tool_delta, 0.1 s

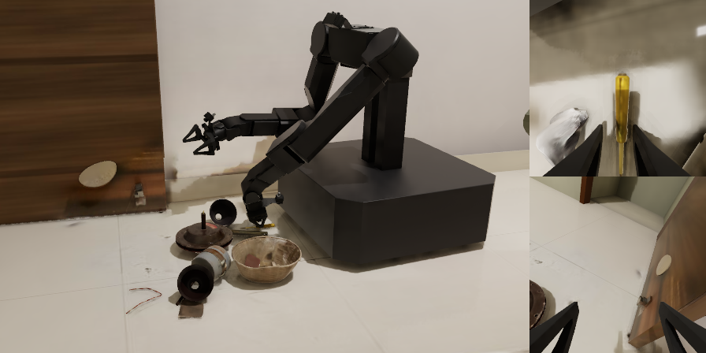R -268 608 1986, -83 28 -48, -55 -33 77, 79. L -18 878 1913, 19 91 38, 18 34 -92, 29. Camera 902, 0 34 94, 100 0 0

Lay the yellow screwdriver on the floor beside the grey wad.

R500500500500500500501 L496504458501498499501
